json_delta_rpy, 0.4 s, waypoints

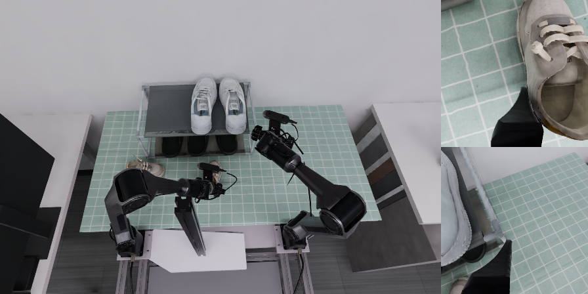R 307 -237 245, 58 -28 -77, -43 -90 1, 95. L 202 8 32, 38 -10 -92, -30 -95 -2, 60. Camera -187 -15 1040, 50 -3 -87, -4 -100 1

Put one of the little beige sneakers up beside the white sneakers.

{"right": {"position": {"x": -0.1, "y": 0.0, "z": -0.1}, "rotation": {"roll": 0.0, "pitch": 0.0, "yaw": 0.1}, "grip": 0.96}, "left": {"position": {"x": -3.5, "y": -1.1, "z": 25.4}, "rotation": {"roll": 0.2, "pitch": 2.5, "yaw": 0.5}, "grip": 0.20}}
